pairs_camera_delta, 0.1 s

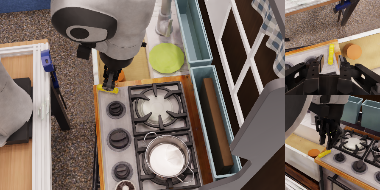R -79 -40 872, -21 44 87, 16 -87 48, 31. Camera 803, 0 -48 -88

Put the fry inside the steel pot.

position x=+1 y=+1 z=+1 rotation rx=+0.0 ry=+0.1 rz=+0.0 grip=-1
